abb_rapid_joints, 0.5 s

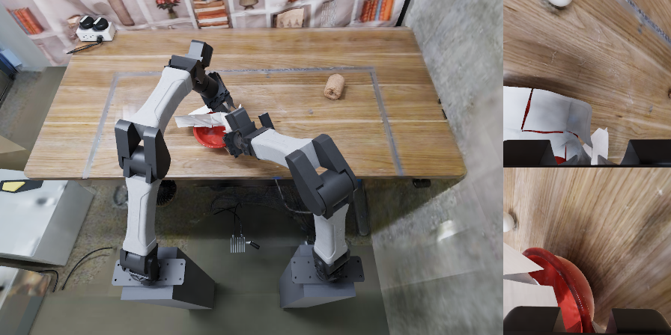R joints 34 111 69 -9 6 93, 396 45 46, 58 26 -77, -67 -39 -63, 10. L joints -17 133 128 -58 16 -45, 481 23 120, 34 -39 -86, 32 -81 49, 21. Camera -121 -48 858, 46 1 -89, -1 -100 -1
T_ROB_R: MoveAbsJ [33.7,110.6,68.8,-9.1,6.5,92.6], vmax, fine, tool0;
T_ROB_R: g_MoveTo 10.1;
T_ROB_L: MoveAbsJ [-17.0,133.5,128.3,-57.9,15.8,-45.0], vmax, fine, tool0;
T_ROB_L: g_MoveTo 20.7;

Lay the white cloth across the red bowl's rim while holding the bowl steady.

T_ROB_R: MoveAbsJ [33.8,110.7,68.9,-9.0,6.1,92.5], vmax, fine, tool0;
T_ROB_R: g_MoveTo 0.0;
T_ROB_L: MoveAbsJ [-18.2,129.4,125.6,-57.6,9.1,-45.1], vmax, fine, tool0;
T_ROB_L: g_MoveTo 0.0;
